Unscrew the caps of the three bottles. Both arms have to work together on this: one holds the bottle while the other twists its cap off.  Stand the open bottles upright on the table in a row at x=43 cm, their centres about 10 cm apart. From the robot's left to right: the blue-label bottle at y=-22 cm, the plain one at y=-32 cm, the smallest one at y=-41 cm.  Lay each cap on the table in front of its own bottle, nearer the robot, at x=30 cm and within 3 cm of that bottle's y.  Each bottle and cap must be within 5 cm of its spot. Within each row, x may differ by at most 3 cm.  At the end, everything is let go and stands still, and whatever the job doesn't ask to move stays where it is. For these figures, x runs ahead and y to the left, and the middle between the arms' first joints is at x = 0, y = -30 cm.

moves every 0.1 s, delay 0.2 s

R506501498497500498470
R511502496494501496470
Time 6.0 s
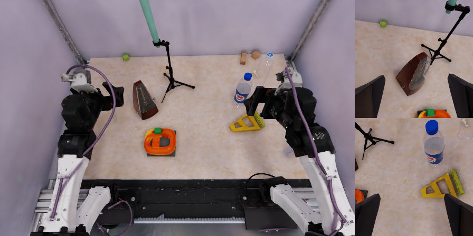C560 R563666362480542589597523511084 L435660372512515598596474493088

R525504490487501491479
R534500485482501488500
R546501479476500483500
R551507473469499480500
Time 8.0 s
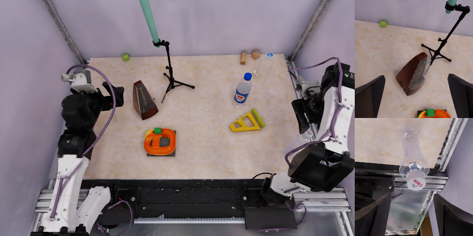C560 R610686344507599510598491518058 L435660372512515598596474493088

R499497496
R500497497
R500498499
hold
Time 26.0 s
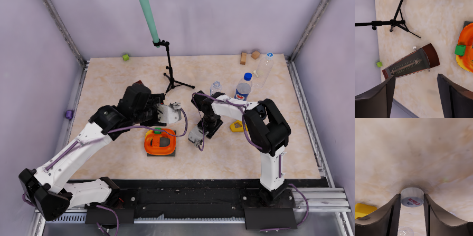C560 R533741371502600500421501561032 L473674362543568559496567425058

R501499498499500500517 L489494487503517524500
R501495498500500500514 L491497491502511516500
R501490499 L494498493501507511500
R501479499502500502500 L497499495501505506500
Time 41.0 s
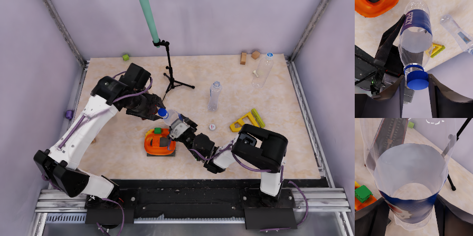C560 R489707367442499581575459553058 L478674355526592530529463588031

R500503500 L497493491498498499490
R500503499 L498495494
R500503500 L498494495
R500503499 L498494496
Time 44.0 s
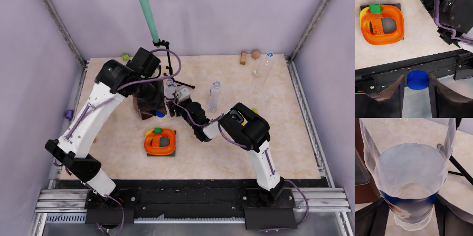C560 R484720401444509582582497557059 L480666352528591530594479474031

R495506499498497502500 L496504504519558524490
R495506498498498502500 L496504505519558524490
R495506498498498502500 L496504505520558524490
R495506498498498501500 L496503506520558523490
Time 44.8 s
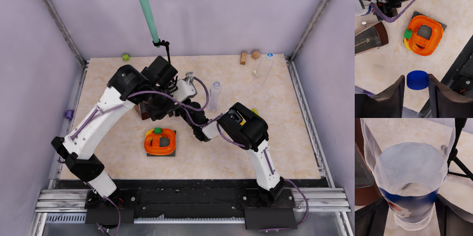C560 R483721401442509581581500559070 L481667351526592529523524406031

R500494501501500501517 L496496504521559520490
R500493501501500501518 L497497505521559520490
R503491497501501500513 L499499505521559520490
R506489493 L499500505520559520490
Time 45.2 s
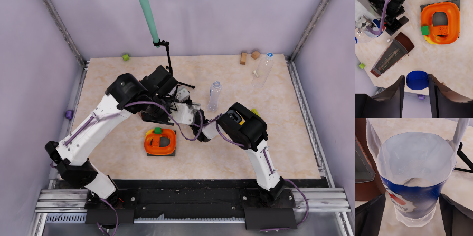C560 R483722401441511580581500559086 L479666350526592531459539418031

R513485483 L500500505518553518490
R522481474 L502499505516546515490
R532473464 L503507507510531511490
R536465459504501503500 L504516509504519509490
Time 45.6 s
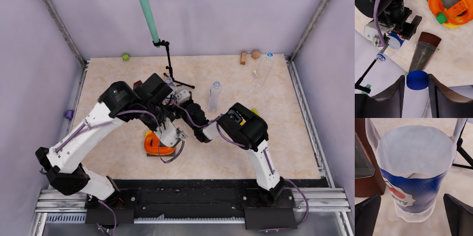C560 R486724397441514580581500559086 L478665349527591531424540450031

R545466456505502504500 L505532515497510508490
R551469455505503504500 L507545519492505508490
R561475456505504504500 L510566527486502510490
R570479459505505504500 L514581531482501512490
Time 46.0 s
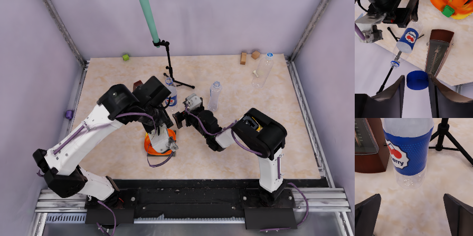C560 R499718384441515580580500559086 L479670351525592529414535462031

R576481465505506504500 L516590533480501512490
R579483470505506504500 L515593533479501511490
R574485483505505504500 L514592531481501509490
R570488494505504503500 L512592530482501508490
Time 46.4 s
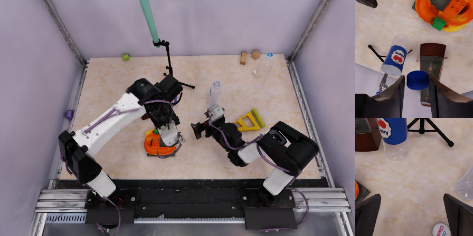C560 R526714371448513584585501553086 L483697363510599509411513455031

R566494514503504501500 L510585525485501507490
R563499525501503499500 L508579521487501506490
R559502534500501498500 L506562516490501503490
R555500541500500498500 L506547514493501501490
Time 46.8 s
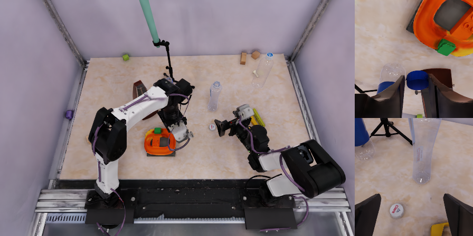C560 R548711376458509590591503542086 L486721370501600495411498454031

R554498546501499498500 L504530509495501500490
R554497547502499498500 L502520505496501500490
R556498547501500498500 L499513501496501500490
R557500547501501498500 L498510499496501500490
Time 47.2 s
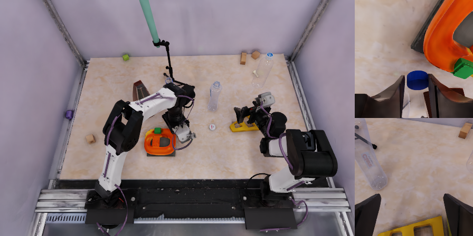C560 R570711392465509593594503534086 L488732374499600492411495454031

R554503545500502498500 L497508498496501500490
R552507544499503498500 L497508498496501500490
R541513536498502498500 L496508498496501500490
R532516530498502498500 L496508497496501500490
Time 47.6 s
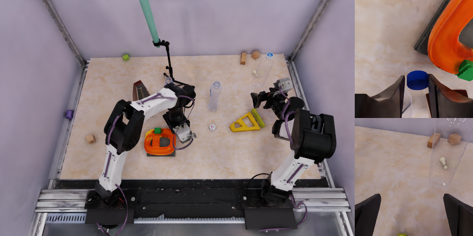C560 R592710411471507596596503529086 L488733374500600492411496455031

R517518518 L496508497496500501490
R508517510 L497506497497500501490
R502511504 L498503497
R501505502 L498500497
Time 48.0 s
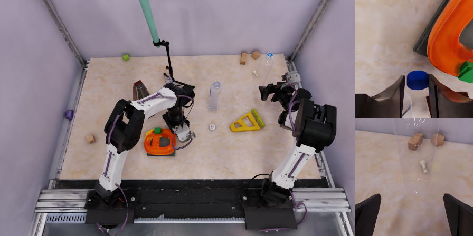C560 R598715417473509596596504527086 L487735374500599489411495455031

R502500502 L498498498
R502499501 L498498498
R501500501 L498498498
L499498499
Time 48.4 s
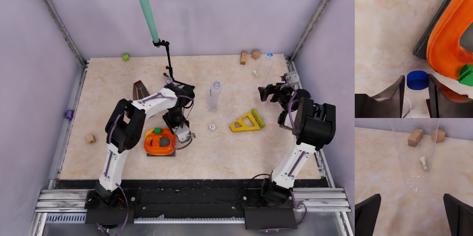C560 R598716417473509596596504527086 L487735374500599489411494455031

hold
hold
hold
hold
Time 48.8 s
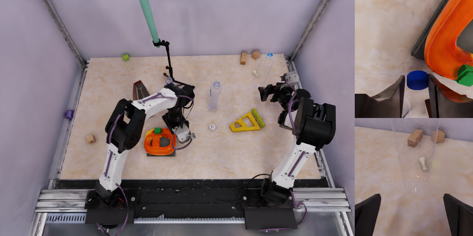C560 R598716417472509596596502528086 L487735373499599488411494455031

hold
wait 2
R499502507 L501500501500500503490
R497505514 L501502501499501505490
R494511528 L501506502498501509490
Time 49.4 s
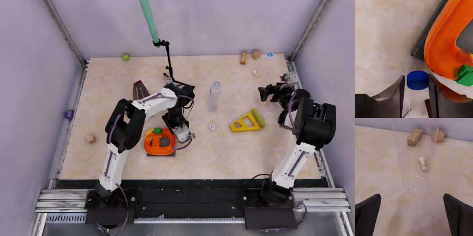C560 R598716418472509596596502528086 L487735373499599488411494455031

R492515538 L499514500496502513490
R487516543 L497519497495502513507
R485515543 L495519493496501511500
R488511531 L494512493498500507500
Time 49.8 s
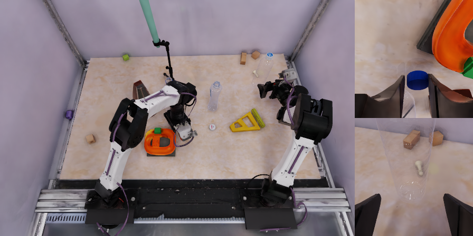C560 R597721430471508595596500529086 L489736376493599486411487457031

R493508522498503502500 L495507496499500505500
R496506510497503502500 L496506496500500504500
R497505505497502502500 L496506496500500504500
R496506502497502502500 L496506496500500504500
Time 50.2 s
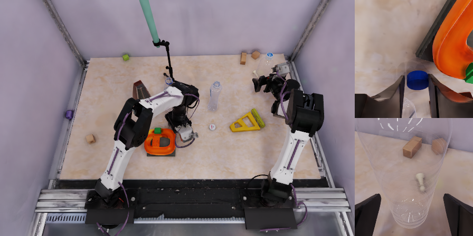C560 R595722436471507595596499529086 L488737375491598485411485458031

R495506501497502502500 L496506496499500504500
R495506501497501502500 L497505496499499504514
R495505501497501502500 L497505496499499503508
R495505501497501502460 L497505497499500502506
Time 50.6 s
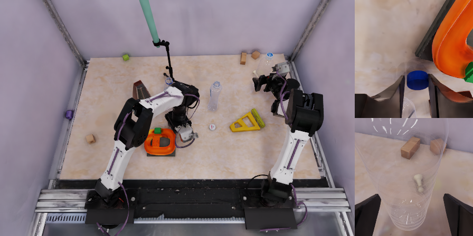C560 R596722437472507596596499528086 L488737375489598486411484458033

R496504501498501502460 L498503498
R498502501499501501460 L498498498
R500501501499500501460 L499493499500500500500
R500496499500500500460 L499483500502500498500
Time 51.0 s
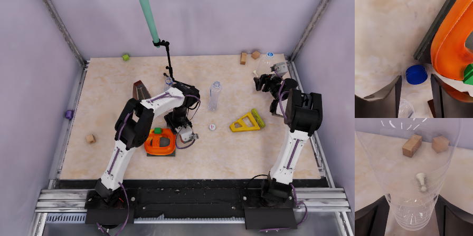C560 R594723437473509596596501527059 L488738375488598486411483457040

R500491498500500500460 L500472501504500497500
R498481493 L501456501507500494500
R496471488 L502440500510501492500
R486462474501498498490 L502425497515503487500
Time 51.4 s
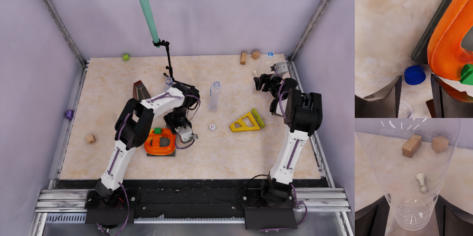C560 R594723437473510596596502527058 L487735374487598486411482457040

R477454462504496496490 L500419492518504485500
R463455447507494494490 L497420484521507483518
R453460440509493492490 L498423484524509480518
R447468433510492491490 L499427483526511479514
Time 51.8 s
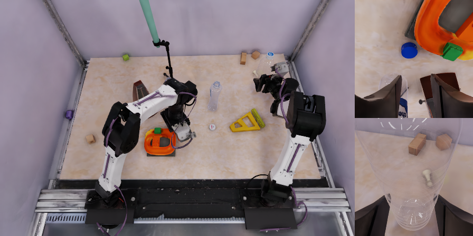C560 R589716428472512595596503528058 L485717370496600498410495458044

R447469432513493489490 L500427484527512478500
R449467433515493489490 L500429486525511480500
R452465433516494489490 L499432486523510482500
R452465434516495489490 L497437488518508487500
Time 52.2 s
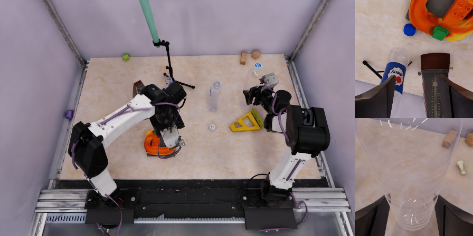C560 R570713406463513592592498538058 L482697361513598518407519467057

R453468433516495489490 L494443487513506490500
R454472433515496490490 L491446485509504494500
R457479433512497490490 L489443485507503495500
R460487434509499490490 L488442484506503495500
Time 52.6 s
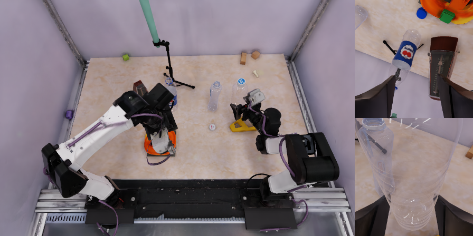C560 R551704384453504588587485547058 L479683356522594527408530474057

R462494435506500490490 L486444483505502496500
R462505448504502489490 L490457485504502496500
R462516461502505487490 L497468488504502497500
R459525486501507487490 L504484494503501497500
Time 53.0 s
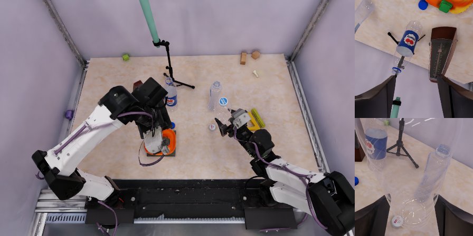C560 R531693360442493581580475555058 L476669351524592529408532477057

R454524504503508488490 L510492500504500496500
R446506524508508495490 L514498506505499495500
R436487533513505503490 L517503510505499495500
R435474533515502509490 L517505512504499495500
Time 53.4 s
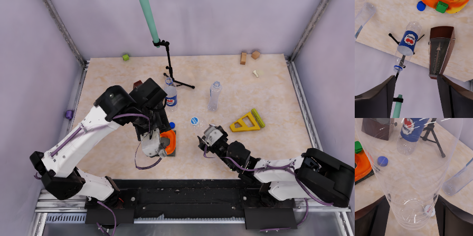C560 R511713357442514581571461558058 L477669348523593528407529478057

R441477529513501509490 L515502512504499494500
R458480520511500507490 L513497511505499493500
R470482513509500505490 L510494509505499494500
R486483507507500504490 L509492508505499494500
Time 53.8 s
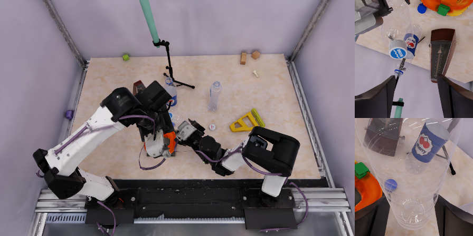C560 R492712365442506581573459555058 L479672349522593528407529477057

R494484504505500504490 L508491507505500494500
R499485502505500503490 L508491507504500494500
R500486501504500503490 L507491506504500495500
R500486501504500503490 L505493504503500496500
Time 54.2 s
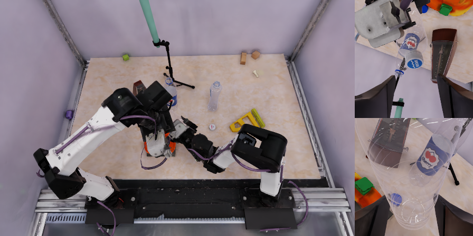C560 R489711366442504581573458554058 L480672350524593530408531478057

R500486501504500503490 L502494502502500497500
R500487501504500503490 L501496500
R500489501503500503490 L499497499
R500492501502500502490 L498497499
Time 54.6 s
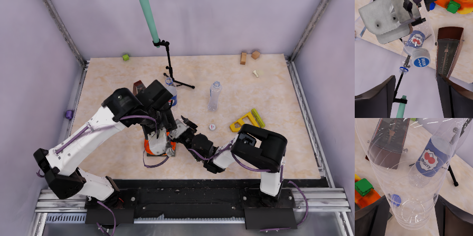C560 R489710367442502581573458553058 L481671352526591532408534478057

R500495500 L498498498
R500497500 L499499499
hold
hold
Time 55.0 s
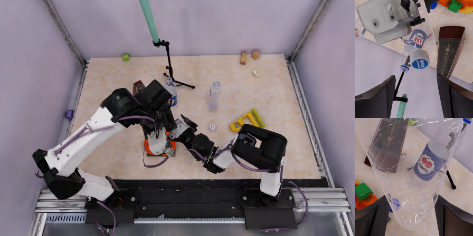C560 R489708367442500581574458553058 L481670351527591532409535479057

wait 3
L500505502
L500510504
L501518508
L503524511
L505519511
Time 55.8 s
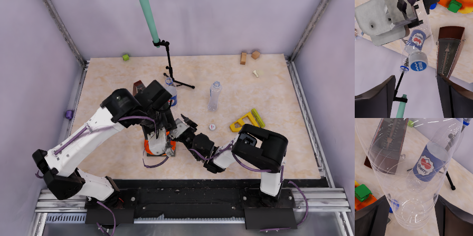C560 R489708367442499581574458552058 L481672352526591531409534478057

L507512509502502498500
L507504507502502497500
L505502505502502498500
L504500503501502499500
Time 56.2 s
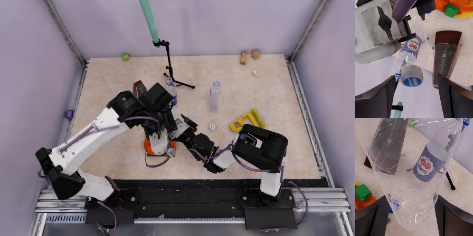C560 R489708367442499581574458552058 L481678354526591531409534476057

L503501502
L502501501
L502501501
L502502501501502500460
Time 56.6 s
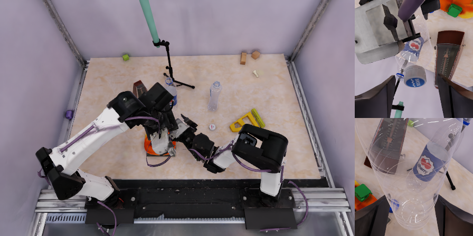C560 R489708367442500581574458553058 L481678354526591532409534477057

L501503501501502500460
L501502501500501500460
L500501500500501500471
L501500500497490496471
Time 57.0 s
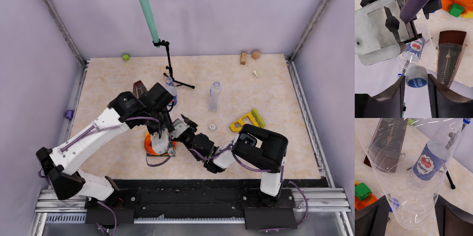C560 R489708367442500582574458552058 L482678355527591532409535478030

L501500500493479492471
L502499501488460486490
L502498502483445482490
L501498503479435479490
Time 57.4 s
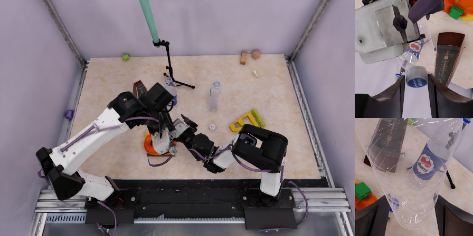C560 R489709367442501582574457552058 L482678355528591532417539461030

L501498503478429477490
L499497502478427476490
L500497501477425476490
L498497500477425475490
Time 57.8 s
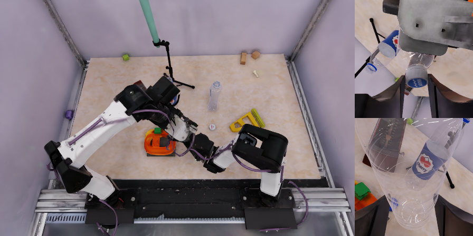C560 R490708367443500582574457552058 L483677356527591532456541420030

L498497500476425476490
L497497499476425476490
L497497499476425476490
L497498499476425477490
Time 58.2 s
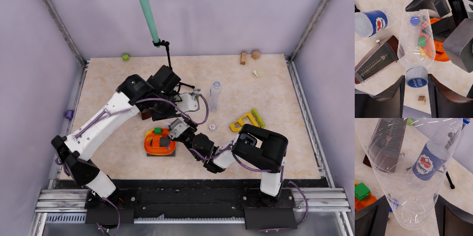C560 R489708367442500582574458552058 L482676357528591531535521409030

L498499499476425477490
L498500499475426477490
L498500499475426477490
L498500498475426476490
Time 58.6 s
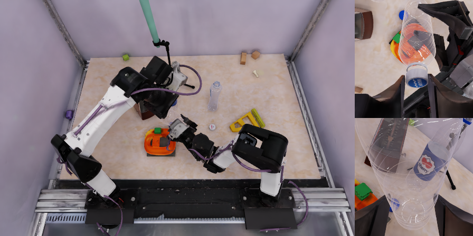C560 R489708367442500581573457553058 L481676357527591531582495443030

L498501497475426476490
L499500496476426476490
L499499496476426476490
L500500495475427475490
